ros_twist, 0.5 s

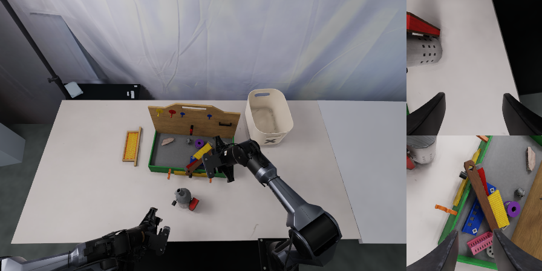R 308 -67 207, 24 33 -91, 89 29 34, 35. L 86 150 116, 26 -27 -93, -89 30 -34, 61. Camera -7 -1 988, 48 -3 -88, -2 -100 2

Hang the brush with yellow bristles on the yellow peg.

right_twist: {linear: {x: 0.053, y: 0.071, z: -0.068}, angular: {x: -0.16, y: 0.06, z: 0.54}}
right_gripper: {position: 0.035}
left_twist: {linear: {x: 0.001, y: 0.000, z: 0.000}, angular: {x: 0.00, y: 0.00, z: 0.00}}
left_gripper: {position: 0.062}
